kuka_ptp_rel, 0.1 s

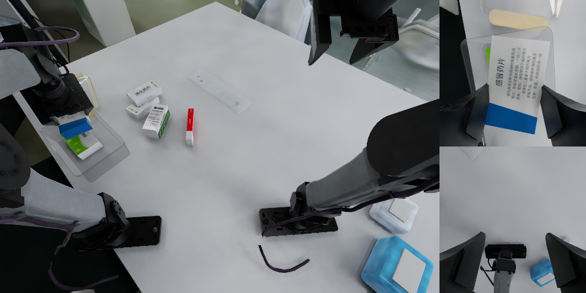R joints -11 85 110 -88 -4 -9, 271 -273 319, 46 -1 -89, -2 -100 0, 87. L joints 21 85 58 -28 -15 -8, 310 393 119, 41 44 -80, 59 -80 -14, 68. Camera -83 -2 552, 52 -6 -85, -7 -100 3

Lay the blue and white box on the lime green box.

L: PTP_REL {A1 0.21, A2 -0.06, A3 -0.63, A4 0.22, A5 -0.40, A6 -0.56}
L: GRIP(57.5)
